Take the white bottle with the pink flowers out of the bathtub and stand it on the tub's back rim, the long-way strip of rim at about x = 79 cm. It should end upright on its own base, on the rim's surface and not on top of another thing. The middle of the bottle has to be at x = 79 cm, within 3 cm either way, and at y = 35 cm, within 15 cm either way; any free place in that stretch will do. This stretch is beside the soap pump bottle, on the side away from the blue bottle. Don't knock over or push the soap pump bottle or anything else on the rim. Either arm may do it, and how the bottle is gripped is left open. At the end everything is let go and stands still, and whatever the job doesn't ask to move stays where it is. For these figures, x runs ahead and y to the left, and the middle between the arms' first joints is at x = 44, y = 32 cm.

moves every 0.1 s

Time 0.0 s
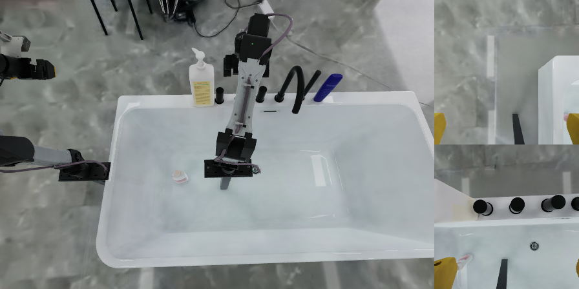C570 R525656381502587549600497501094 L345655373496590544600501508094

L511501498500502500500
L521502497499505500500
L534503494499507500500
L541503490500508500500
L549504485500509500500
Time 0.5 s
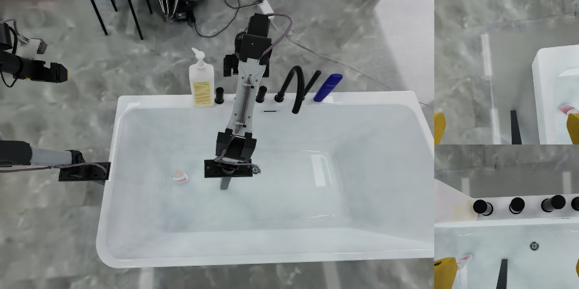C570 R525656381502587549600497501094 L357658372501591541600501495094

L552505482500509500500
L557509480500510500500
L558513478500510500500
L558517476500509500500
L556520475500508499500
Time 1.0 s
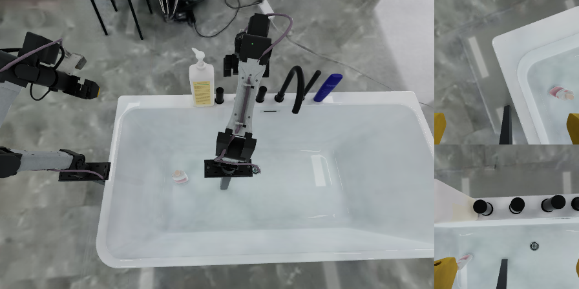C570 R525656381502587549600497501094 L385664363510592537596501471094

L552524474500508499500
L550527473500508500500
L547531471500509500500
L545534470500509500500
L541539470500509500500
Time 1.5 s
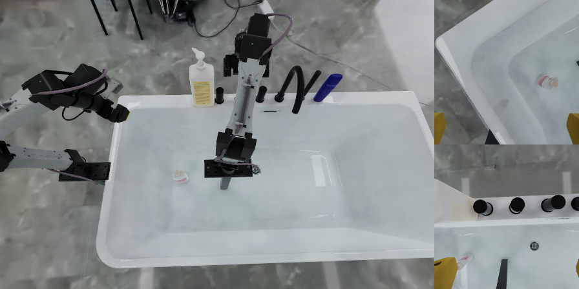C570 R525656381502587549600497501094 L408678351518593533587501450094

L539543470500510501500
L535549470499511502500
L532553470498511503500
L527556470498512503500
L525558470499513503500
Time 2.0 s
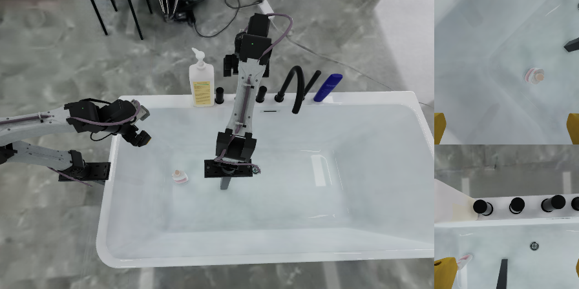C570 R525656381502587549600497501094 L425700338524593527575500433094

L521560471499514503500
L518563471498514504500
L514565472498515504500
L512567472498516505500
L508568473497518505500
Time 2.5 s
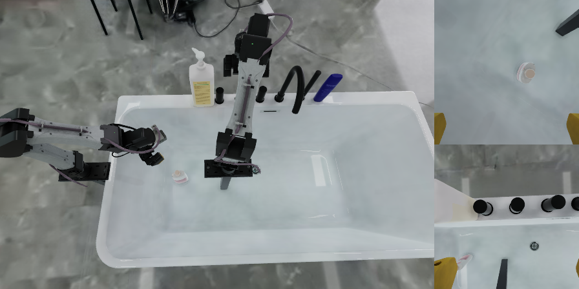C570 R525656381502587549600497501094 L435727328528594522560501420094

L506569474497519505500
L503570475497519505500
L501571475497520506500
L498571477497520506500
L497569479498520505500
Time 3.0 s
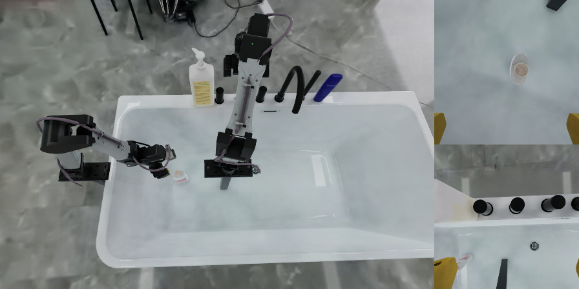C570 R525656381502587549600497501094 L438756321529595514541501409094

L495564482498515504500
L493558484498510504500
L495549488498506503500
L501541490499504501500
L506531492
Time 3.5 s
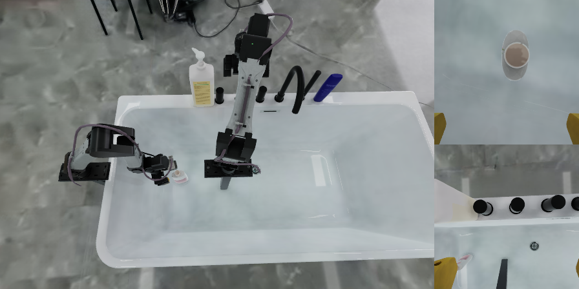C570 R525656381502587549600497501094 L435779317526596511532502405094

L506525493
L505515496
L505507497
L507501497
L507500497
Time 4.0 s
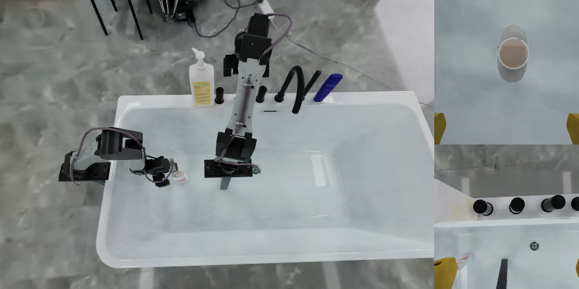C570 R525656381502587549600497501094 L435784316526596511531502405094

L506500497
L504501498
L502501499
hold
hold
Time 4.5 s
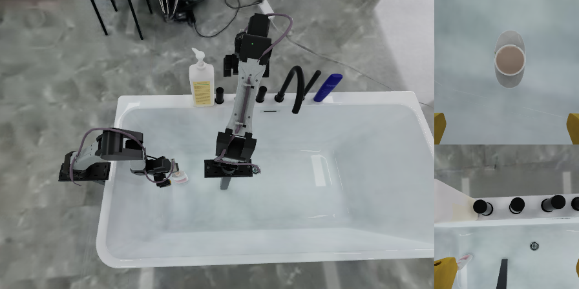C570 R525656381502587549600497501094 L436784316527596510531502405094

hold
hold
L510505501
L521509503499502500500
L523521504
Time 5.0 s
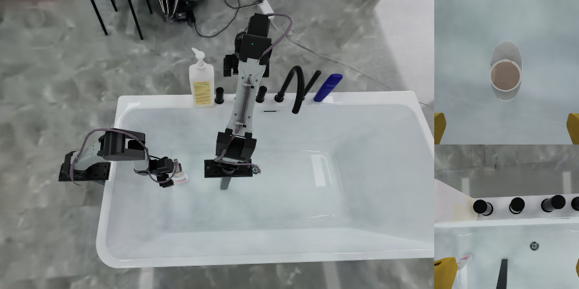C570 R525656381502587549600497501094 L442786316528596509530501405094

L519528504500503500500
L509528503500503502500
L504524504500502502488
L507519504500501500488
L506517505500500500494
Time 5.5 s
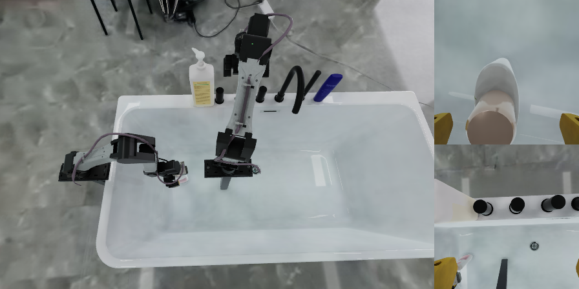C570 R525656381502587549600497501094 L446797316527596508527500404083

L503515505
L502510505
L502508506501499500493
L502507506501499500493
L502508506
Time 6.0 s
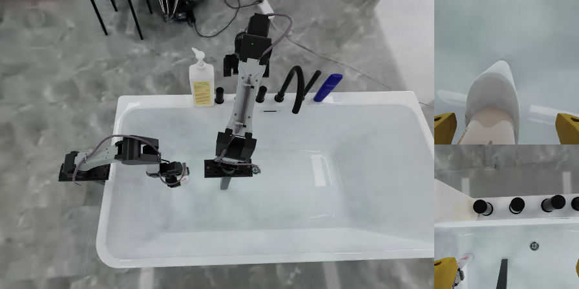C570 R525656381502587549600497501094 L448801316527596508527500404077

L501508506
L501509506
L500507506
L500504506
L500501506
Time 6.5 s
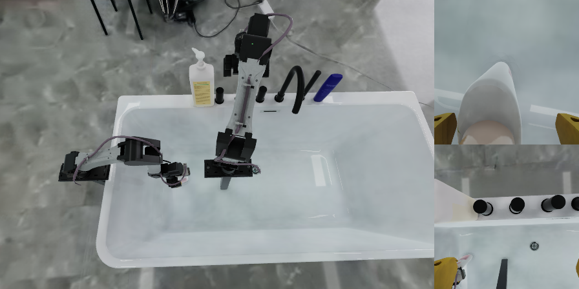C570 R525656381502587549600497501094 L448804316527596508527500404077

L500500506
L499500506
L499501506
L499501505
L499501504
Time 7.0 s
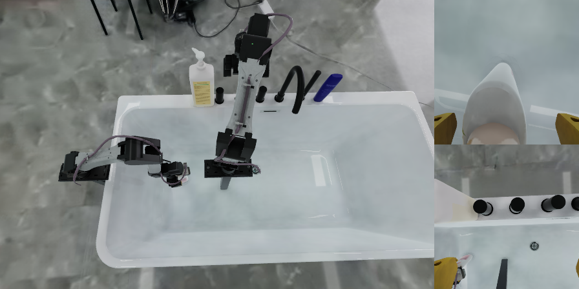C570 R525656381502587549600497501094 L448804317527596508527500404077

L500500502
hold
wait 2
L500500501500500500460
L500500501500500500460
L500500500500500500460
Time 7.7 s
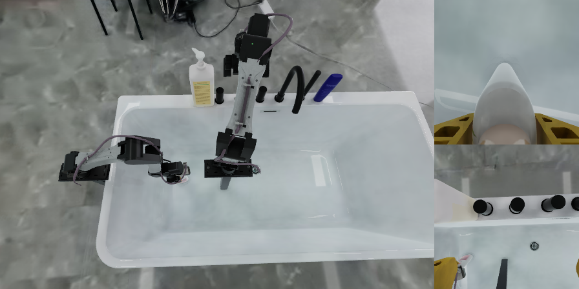C570 R525656381502587549600497501094 L448804317527596508527500404039

L500500500500500500461
L500500500500500500462
L500500500500500500462
L500493500
L499487500
L500475500
L501463501
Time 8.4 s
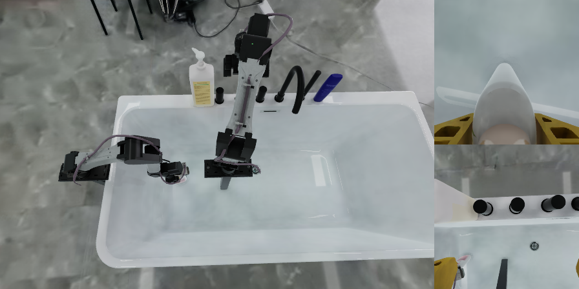C570 R525656381502587549600497501094 L445803317523597508527501404039

L508447503
L519436505501501494490
L522425507501501493490
L518421507500502493490
L512419509500502494490
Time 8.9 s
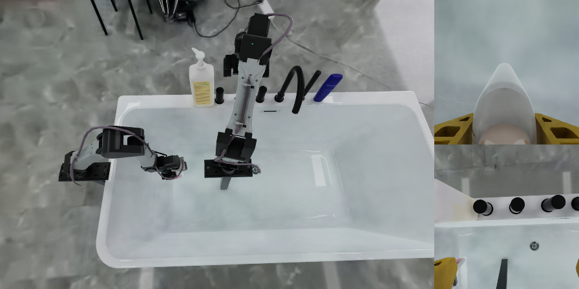C570 R525656381502587549600497501094 L445781319522597508527502404039

L509418510500503494490
L508417511500504494490
L507416512500505493490
L506417514500505493490
L504419515500506493490
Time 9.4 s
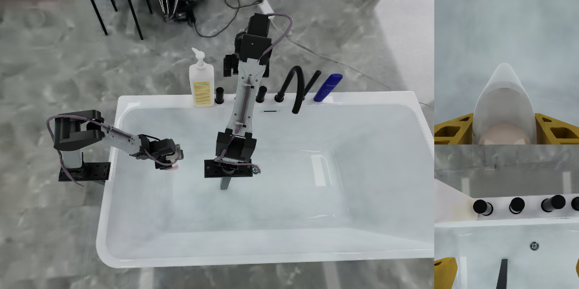C570 R525656381502587549600497501094 L443752325521598507525502403039

L503420518500506493490
L508417521500507492490
L511414524501507490490
L511413526501508489490
L506416529501508489490
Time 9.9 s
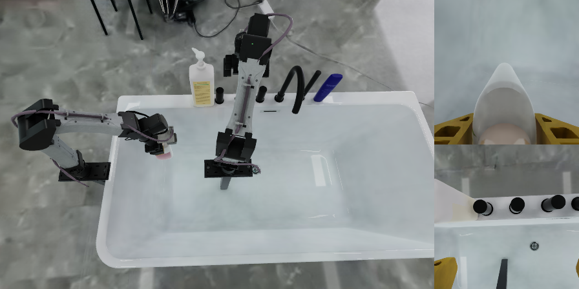C570 R525656381502587549600497501094 L439725335519598504521500402039

L502418531502509490490
L499421534502509490490
L497422536502509490490
L495425539503509489490
L492428542503509490490
